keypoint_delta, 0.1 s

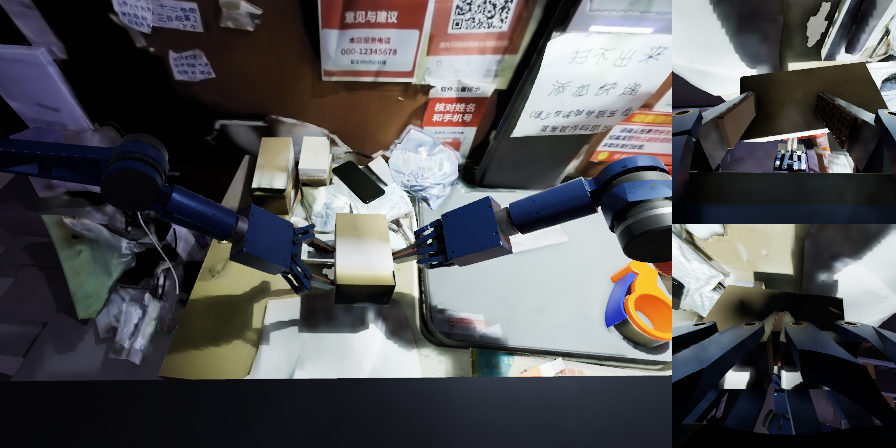R 119 499 303, -68 72 12, -2 14 -99, 0. L -11 509 287, 71 70 6, 1 -9 100, 60. Base. Head 0 53. Camera 648, 0 80 60, 100 0 0

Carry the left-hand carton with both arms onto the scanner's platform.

R509501499500499499500499499 L509500499500500494500499503 B500500500 E500500
